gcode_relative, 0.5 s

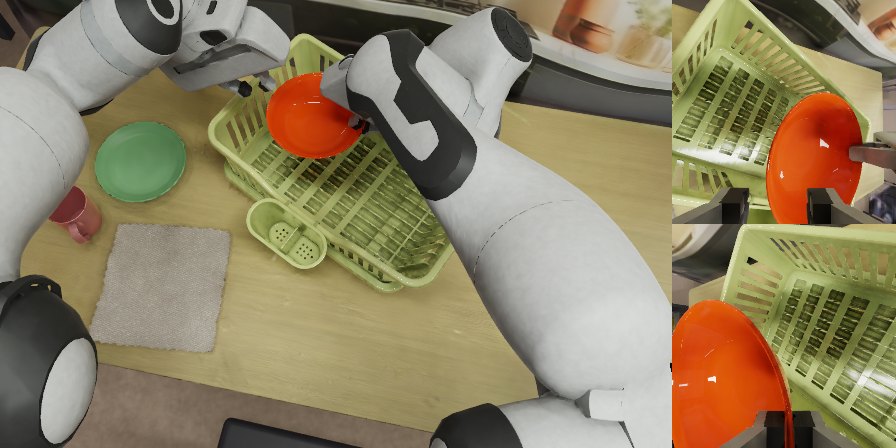R 601 23 287, -1 56 -83, 0 -83 -56, 4. L 601 182 333, 0 -57 -82, 0 -82 57, 33. Camera 154 -38 1016, 36 8 -93, 22 -98 0

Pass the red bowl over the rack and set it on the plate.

T1 G91 G1 X-0.6 Y-0.4 Z-0.6 A-0.1 B0.2 C0.0 S0.0
T2 G91 G1 X-2.5 Y-4.0 Z-10.1 A-0.4 B0.5 C-0.1 S29.5
